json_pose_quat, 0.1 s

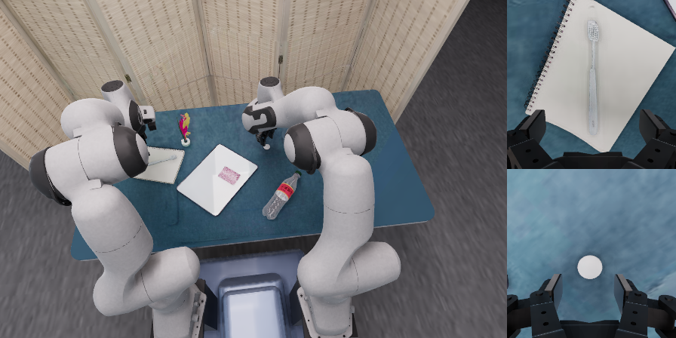R 636 -99 69, -1 1 -100, 75 -66 -1, 48. L 577 408 142, 1 0 -100, -97 -26 -1, 85. Camera -166 -17 1122, 52 -1 -85, -5 -100 -2
{"right": {"position": [0.636, -0.099, 0.069], "rotation": [0.006, -0.912, -0.410, 0.003], "gripper": 0.048}, "left": {"position": [0.577, 0.408, 0.142], "rotation": [0.003, -0.793, 0.610, -0.001], "gripper": 0.085}}

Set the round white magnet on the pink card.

{"right": {"position": [0.638, -0.099, 0.068], "rotation": [0.000, -0.911, -0.412, 0.002]}}
